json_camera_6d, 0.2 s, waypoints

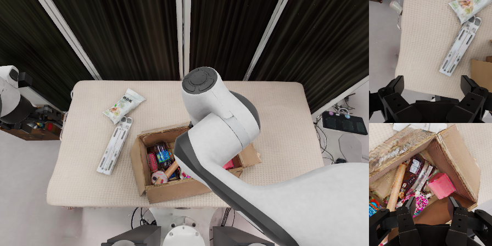R 95 51 658, 21 40 89, 91 25 -32, 49. L -427 13 595, 0 40 92, 98 -18 8, 85. Camera 862, 0 -40 -92
{"right": {"position": [0.095, 0.051, 0.658], "rotation": [0.350, -0.881, 0.318, 0.913, 0.246, -0.324], "gripper": 0.049}, "left": {"position": [-0.427, 0.013, 0.595], "rotation": [-0.196, -0.899, 0.392, 0.981, -0.178, 0.082], "gripper": 0.085}}

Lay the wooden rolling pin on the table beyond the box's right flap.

{"right": {"position": [0.064, 0.060, 0.667], "rotation": [0.442, -0.841, 0.312, 0.886, 0.353, -0.302], "gripper": 0.050}, "left": {"position": [-0.426, 0.013, 0.595], "rotation": [-0.197, -0.898, 0.394, 0.980, -0.181, 0.076], "gripper": 0.085}}
